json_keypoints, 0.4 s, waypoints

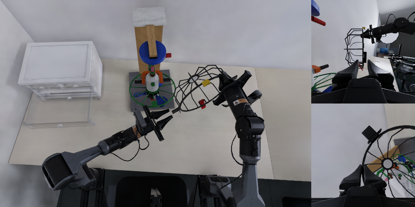R 371 -245 470, 94 19 -28, -34 43 -83, 6. L 249 -53 343, 49 -85 22, -87 -48 10, 24. Camera -6 -3 1088, 37 0 -93, 6 -100 2
{"right": {"points": [257.9, -268.2, 503.7, 375.0, -251.0, 480.4, 366.3, -239.8, 459.0]}, "left": {"points": [190.5, 48.1, 316.8, 229.9, -63.8, 345.1, 267.9, -43.1, 340.8]}}

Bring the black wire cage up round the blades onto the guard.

{"right": {"points": [259.7, -268.7, 505.8, 376.7, -250.9, 483.5, 370.4, -241.8, 466.8]}, "left": {"points": [199.1, 31.9, 319.2, 239.9, -79.6, 347.2, 277.8, -58.3, 342.6]}}
